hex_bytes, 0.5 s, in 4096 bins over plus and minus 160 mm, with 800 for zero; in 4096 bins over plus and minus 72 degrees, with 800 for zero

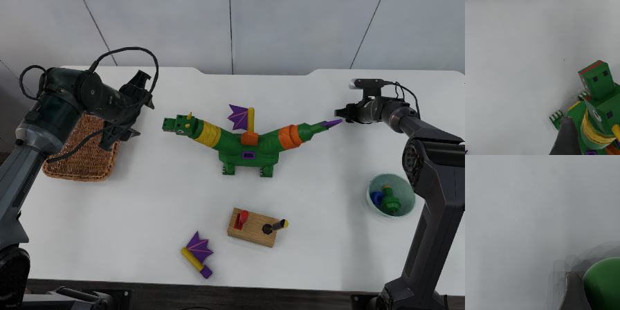R 357 832 546, 1 86 51, 100 0 -2, 43. L -211 572 373, 13 92 36, 49 -38 79, 56. Camera 855, -2 90 44, 100 3 0

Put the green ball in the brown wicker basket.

A356C544E853857897FFF3A67DE4965D0718A395CD
